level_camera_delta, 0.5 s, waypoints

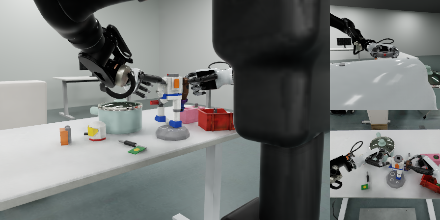R 73 62 911, -85 -21 -48, -49 1 87, 25, tips -67 134 179, -67 174 195, -65 125 142, -84 131 131, -103 137 119. L -10 61 866, 88 -1 47, -47 0 88, 26, tips 38 113 195, 42 173 210, 45 124 155, 66 127 146, 87 134 139. Camera 254, 0 18 98, 100 0 0

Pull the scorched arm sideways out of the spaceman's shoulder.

R515504507500501499476i500499500 L500501500499500500474i500499500m500500500
